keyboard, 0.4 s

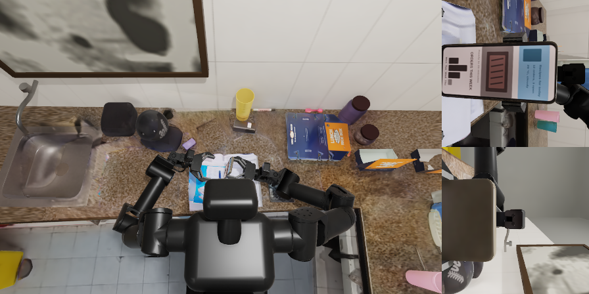R 23 1066 335, -97 -17 18, 19 0 98, 79. L -43 1118 343, 95 28 -17, -17 -2 -99, 106. Camera 1255, -1 92 38, 100 1 0

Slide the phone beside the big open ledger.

R> x41 L> d12 r5 w1 k1 l5
